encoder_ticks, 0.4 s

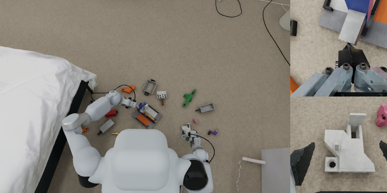R joints -99 70 41 93 14 -8 -14, 273 -362 64, 70 7 -71, 10 -99 0, 89. L joints 13 -58 51 -65 3 -4 41, 477 71 71, 8 -49 -87, -92 30 -26, 0. Camera 43 -14 1495, 34 0 -94, 1 -100 0
917,2848,2509,3110,2207,1953,1893,89,2191,1390,2624,1314,2086,2004,2520,0

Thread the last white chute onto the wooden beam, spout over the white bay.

973,2855,2483,3035,2191,1979,1896,86,2191,1390,2624,1314,2086,2004,2520,0
